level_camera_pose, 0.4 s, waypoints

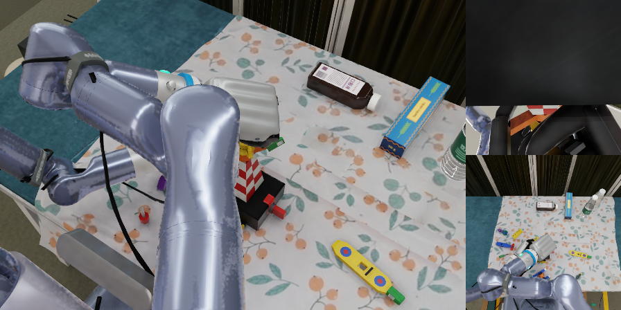R 19 573 477, -2 71 70, 100 -4 6, 10, tips -35 79 126, -35 113 132, -33 84 80, -50 84 71, -68 90 65. L 17 717 479, 79 -26 -56, 57 -2 82, 41, tips 47 60 130, 50 121 137, 39 83 80, 54 84 68, 70 91 59. Camera 822, 0 82 57, 100 0 0
R505643369498571570600496506010t500500500i500500500m500500500r500500500l500500500 L504679370579474444557498582041t500500500i500500500m500500500r500500500l500500500

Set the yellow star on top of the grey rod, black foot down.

R504643369498572570600497506032t500499500 L504679370579474444557498582000t500499500i500501500
